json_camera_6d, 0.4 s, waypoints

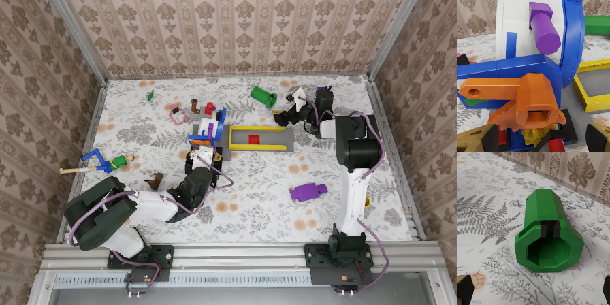R 206 -181 1117, -70 -38 61, 66 -67 35, 87. L -74 8 956, 14 -70 70, 99 16 -3, 59. Camera 948, -3 -49 -87
{"right": {"position": [0.206, -0.181, 1.117], "rotation": [-0.271, -0.642, -0.717, 0.662, -0.665, 0.345], "gripper": 0.087}, "left": {"position": [-0.074, 0.008, 0.956], "rotation": [0.088, -0.697, -0.712, 0.987, 0.159, -0.034], "gripper": 0.059}}

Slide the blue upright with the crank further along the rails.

{"right": {"position": [0.206, -0.181, 1.117], "rotation": [-0.271, -0.642, -0.717, 0.662, -0.665, 0.345], "gripper": 0.088}, "left": {"position": [-0.073, 0.052, 1.005], "rotation": [-0.007, -0.643, -0.765, 0.999, 0.029, -0.034], "gripper": 0.060}}
